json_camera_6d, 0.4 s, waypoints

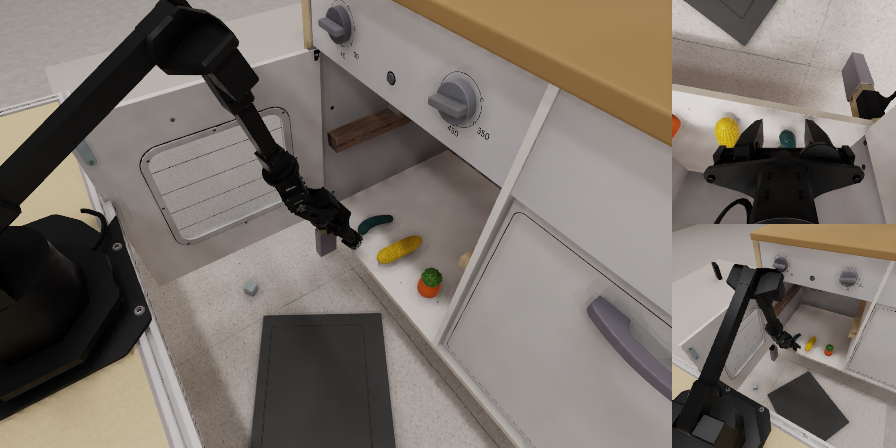R 20 21 710, 45 35 82, -66 -49 57, 43. Camera 742, 0 -65 -76
{"arm": {"position": [0.020, 0.021, 0.710], "rotation": [-0.601, 0.799, -0.008, -0.660, -0.491, 0.568], "gripper": 0.043}}

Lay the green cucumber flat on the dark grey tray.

{"arm": {"position": [0.061, -0.028, 0.718], "rotation": [-0.644, 0.756, 0.118, -0.611, -0.600, 0.516], "gripper": 0.042}}
